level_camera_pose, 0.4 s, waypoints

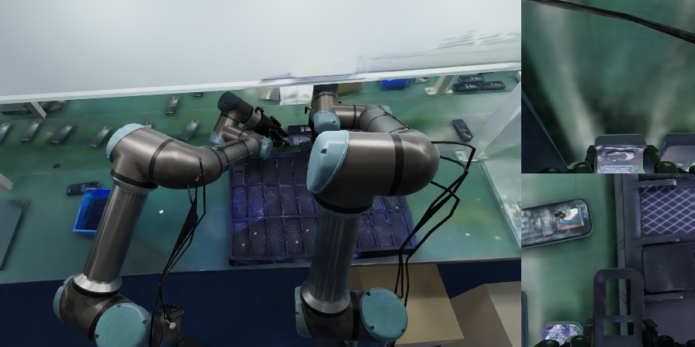R 192 962 765, 0 100 0, 2 0 -100, 46. L 85 998 825, 71 71 2, -3 0 100, 45. Camera 1028, -1 83 55, 100 2 0
R548740441500600500502500400046 L521750456571571502497500600045

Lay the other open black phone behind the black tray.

R548740441500600500502500400006 L526750457571571501498500600005
